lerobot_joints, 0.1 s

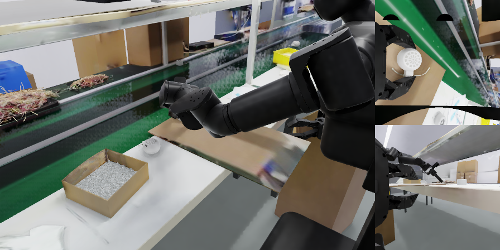R joints 26 -79 60 -107 -136 -19 69, 212 -271 1, 76 65 -7, -5 -4 -100, 44. L joints -60 16 -65 -60 40 37 -22, 625 -58 19, 39 -59 -71, -83 -56 0, 83. Camera -88 802 610, 55 -67 -49, -78 -63 0
{"right_j1.pos": 25.5, "right_j2.pos": -79.4, "right_j3.pos": 59.8, "right_j4.pos": -106.9, "right_j5.pos": -136.2, "right_j6.pos": -19.0, "right_j7.pos": 69.5, "right_grip.pos": 41, "left_j1.pos": -60.2, "left_j2.pos": 16.0, "left_j3.pos": -64.6, "left_j4.pos": -59.7, "left_j5.pos": 39.6, "left_j6.pos": 37.3, "left_j7.pos": -22.1, "left_grip.pos": 77}

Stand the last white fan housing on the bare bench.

{"right_j1.pos": 25.5, "right_j2.pos": -79.4, "right_j3.pos": 59.8, "right_j4.pos": -106.9, "right_j5.pos": -136.2, "right_j6.pos": -19.0, "right_j7.pos": 69.5, "right_grip.pos": 40, "left_j1.pos": -60.5, "left_j2.pos": 16.8, "left_j3.pos": -64.2, "left_j4.pos": -61.6, "left_j5.pos": 40.1, "left_j6.pos": 38.9, "left_j7.pos": -21.7, "left_grip.pos": 48}
